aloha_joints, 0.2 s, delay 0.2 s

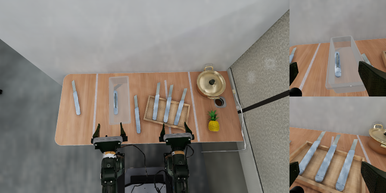R joints -2 5 0 -2 22 -6, 178 -156 122, 93 0 -37, 4 -99 12, 100. L joints 1 1 -1 7 21 -2, 175 169 148, 96 9 -26, 6 -99 -11, 100. Camera 62 -3 931, 32 0 -95, -1 -100 0
[0.012, 0.022, -0.012, 0.128, 0.359, -0.042, 1.00, -0.036, 0.094, 0.002, -0.031, 0.378, -0.113, 1.00]

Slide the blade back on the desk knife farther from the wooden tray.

[0.141, 0.503, -0.013, 0.146, -0.076, -0.058, 0.50, -0.036, 0.094, 0.002, -0.031, 0.378, -0.113, 1.00]
